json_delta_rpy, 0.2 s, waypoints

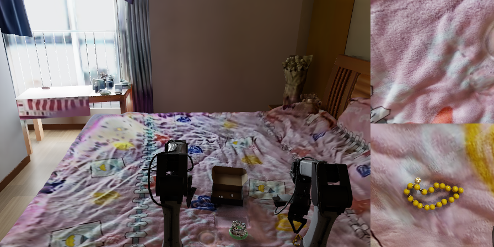R 206 -271 115, -6 0 -100, 85 -53 -4, 97. L 290 201 174, -1 0 -100, -40 -92 0, 92. Camera -704 233 897, 93 -6 -36, -6 -100 0

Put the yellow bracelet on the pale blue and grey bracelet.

{"right": {"position": {"x": 0.2, "y": -1.4, "z": -2.1}, "rotation": {"roll": -0.4, "pitch": 0.2, "yaw": -0.1}, "grip": 1.00}, "left": {"position": {"x": -0.2, "y": 0.0, "z": 0.2}}}
